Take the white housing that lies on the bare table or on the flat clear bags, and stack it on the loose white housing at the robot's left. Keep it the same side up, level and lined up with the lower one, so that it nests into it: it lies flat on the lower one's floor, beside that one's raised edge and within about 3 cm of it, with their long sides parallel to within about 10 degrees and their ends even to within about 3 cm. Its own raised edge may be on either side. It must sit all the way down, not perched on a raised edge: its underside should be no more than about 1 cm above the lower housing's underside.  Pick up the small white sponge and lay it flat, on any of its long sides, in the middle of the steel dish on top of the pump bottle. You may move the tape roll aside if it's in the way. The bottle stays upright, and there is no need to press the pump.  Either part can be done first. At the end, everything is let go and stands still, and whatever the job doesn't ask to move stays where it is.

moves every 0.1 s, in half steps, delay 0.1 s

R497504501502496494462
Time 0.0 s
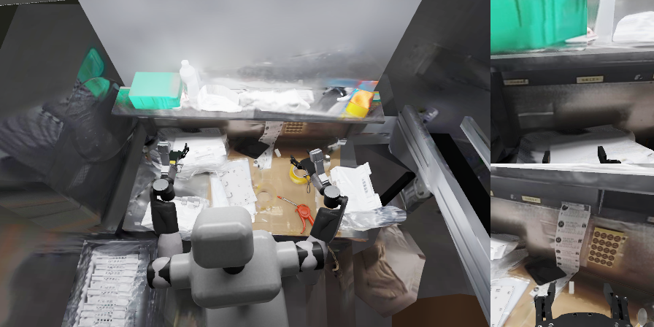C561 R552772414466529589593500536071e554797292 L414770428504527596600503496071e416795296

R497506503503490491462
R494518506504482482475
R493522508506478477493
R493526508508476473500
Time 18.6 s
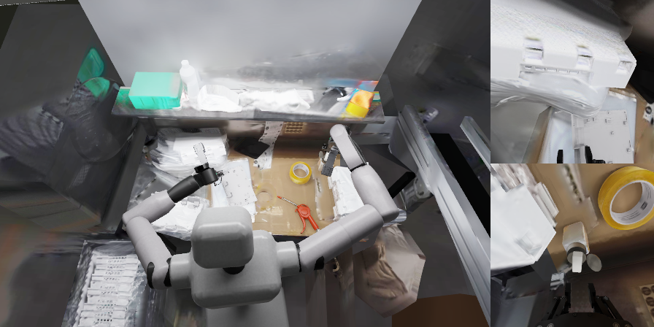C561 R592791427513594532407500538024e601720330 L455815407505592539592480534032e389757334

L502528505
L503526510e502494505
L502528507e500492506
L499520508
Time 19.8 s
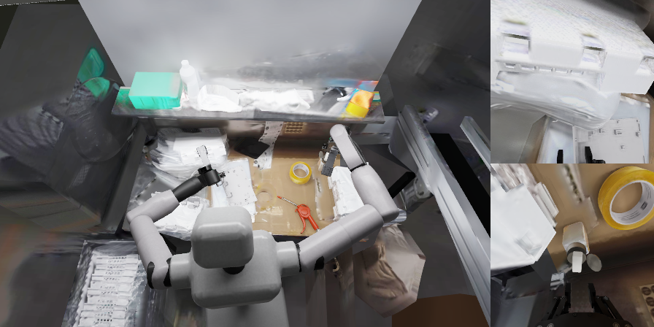C561 R592791427513594532407500538024e601720330 L456825410505592538592481535032e392758335

L501502498e496492501
hold
hold
hold
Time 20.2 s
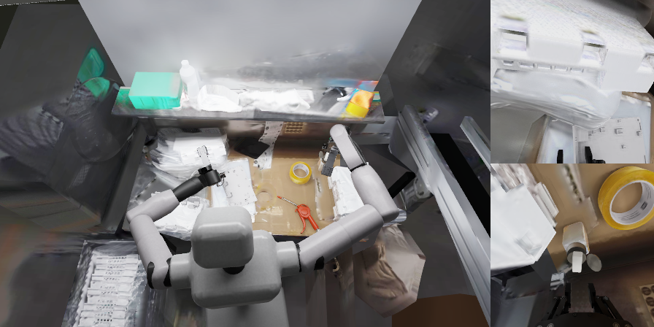C561 R592791427513594532407500538024e601720330 L456826410505592538592481534032e392757336

hold
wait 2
L500500500501500498468
L500500500501500498468
L500502500500500500481
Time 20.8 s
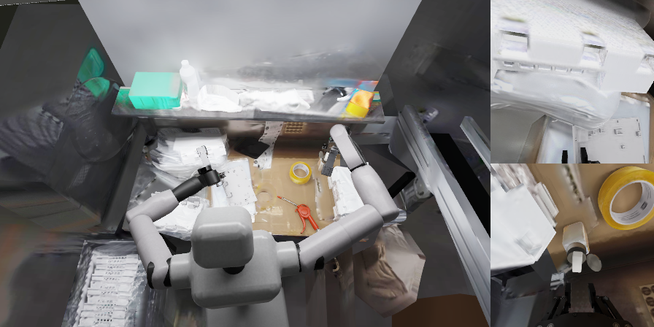C561 R592791427513594532407500538024e601720330 L456825410506592539592480534007e391757335

L500502500500500500493
L500502500500500500493
L500502500500500500493
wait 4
L505484485
L511466470
L516444461505512498494
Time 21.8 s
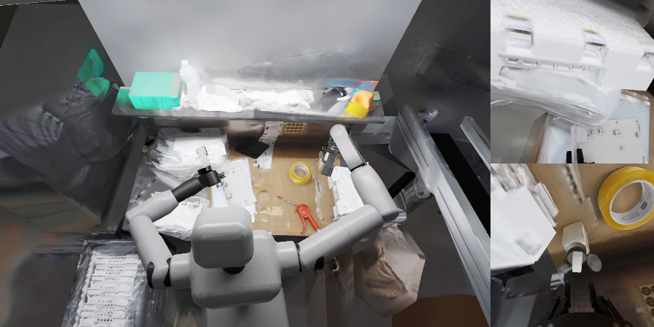C561 R592791427513594532407500538024e601720330 L457823407505592538592480535007e389756334

L517430459510520497493
L512432460514528496493
L513436464517534495493
L503446467514536496493
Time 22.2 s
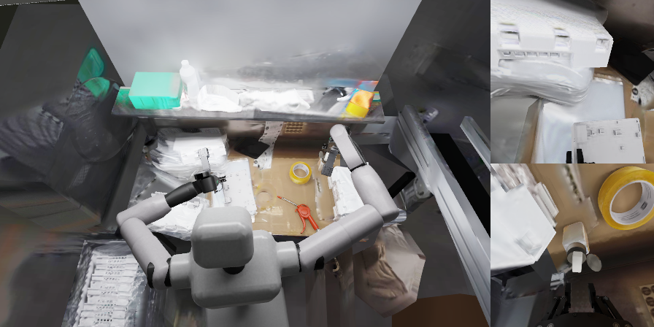C561 R592791427513594532407500538024e601720330 L460811399516589544596476514007e382752330

L500450470511536498493
L492458474507536498493
L491462478506538500493
L486468480504536499493
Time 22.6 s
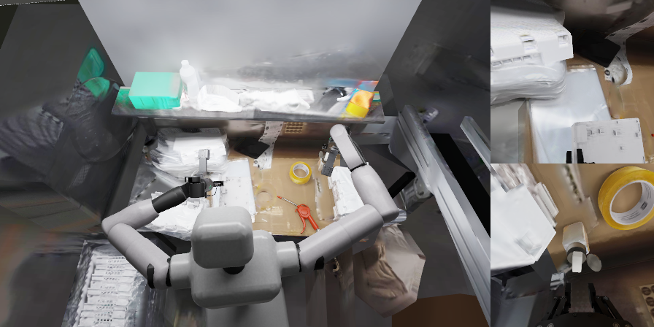C561 R592791427513594532407500538024e601720330 L460803392530586542595474485007e374747323

L486470480504536499493
L483472483504536501493
L485474484501536503493
L484476486501536503493
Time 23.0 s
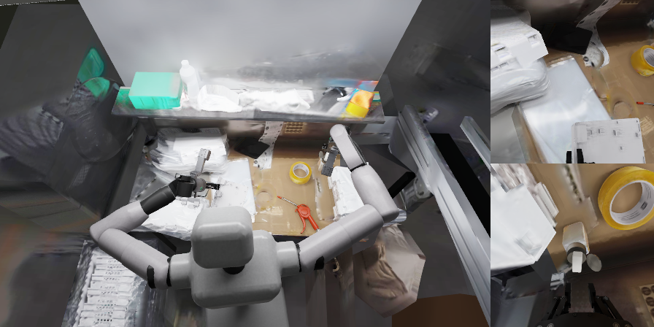C561 R592791427513594532407500538024e601720330 L458799387540586532587475458007e368742317

L481476487501536503493
L481478487501536503493
L483480490501534503493
L483482488499534502493
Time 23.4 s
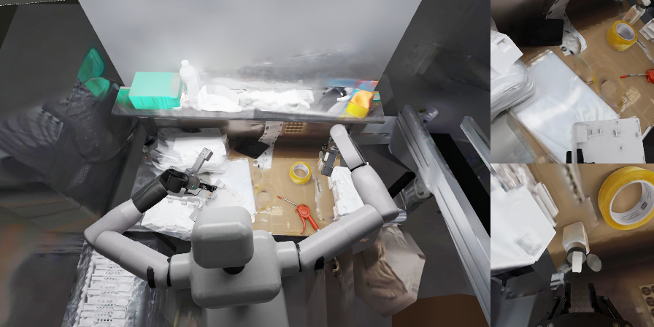C561 R592791427513594532407500538024e601720330 L455795383546586520573477435007e366739315

L484482486499536502493e493462502
L482482485499536502493e492446504
L475482487501536504493
L473486486501534504494
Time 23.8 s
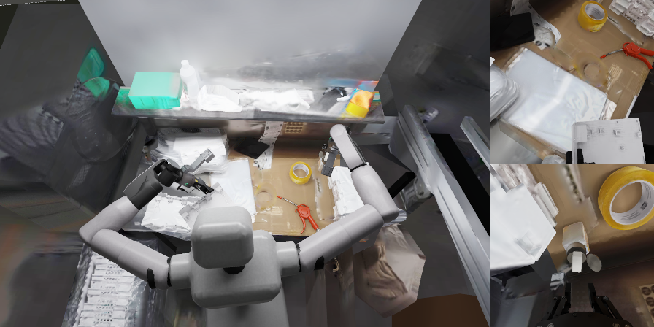C561 R592791427513594532407500538024e601720330 L452793379548587506552477418007e366733316

L472490484501536504493
L467494484501536504493
L465496485501536504493
L459504483501536504493e500462500
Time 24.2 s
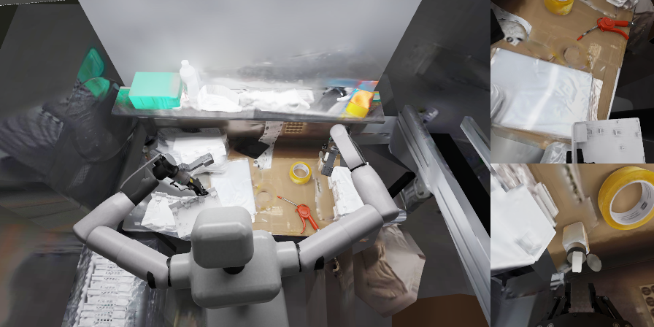C561 R592791427513594532407500538024e601720330 L446792375546589492528478406007e365726316

L457508483501536504493e500466500
L447516481502536507493
L445522481502534507494
L464514489501518504493
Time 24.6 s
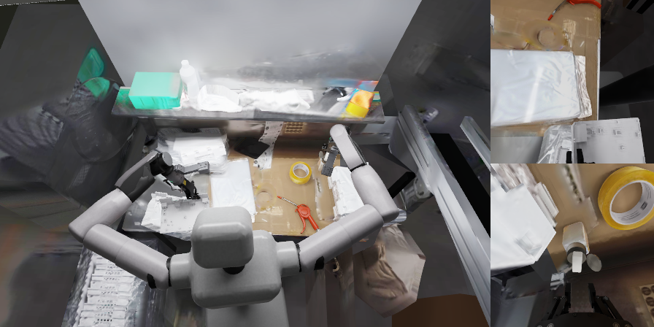C561 R592791427513594532407500538024e601720330 L435796370538590481502479402007e365721316

L470514494501512503493
L469516491501514503494e499480496
L469516491501512503493e501476496
L475510498503510503493
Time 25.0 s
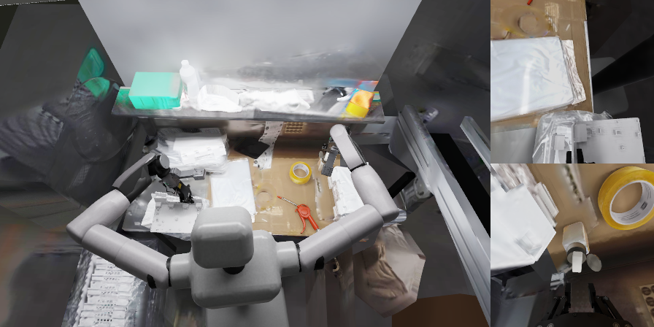C561 R592791427513594532407500538024e601720330 L429799368535591478493479402007e365720315

L481508500501508503493
L486506497
L488506498502504501493e502480501
L488506498e504474501
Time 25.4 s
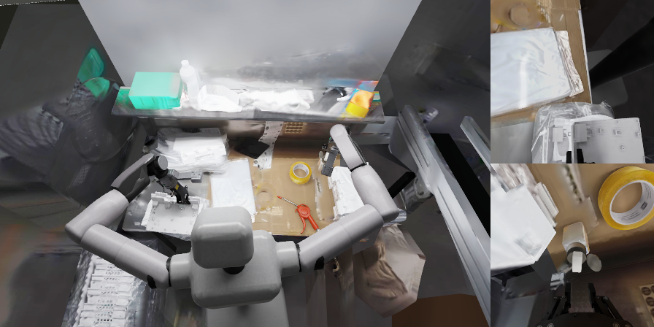C561 R592791427513594532407500538024e601720330 L426802367533592477489480403007e365718314

L487504500501506503493
L489504500502506501493
L492502499
L496500501e503486503
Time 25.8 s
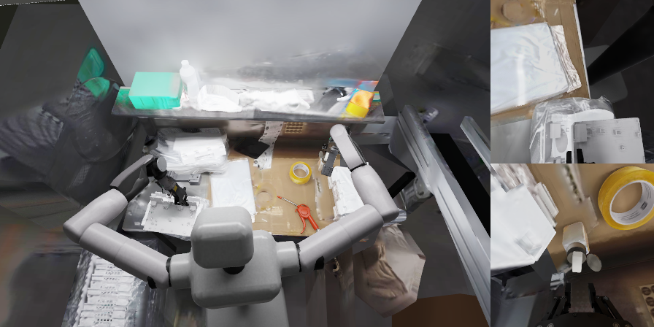C561 R592791427513594532407500538024e601720330 L424803367531592477486480403007e365715315

Le504484506
L499496504
L501496503
L503496503
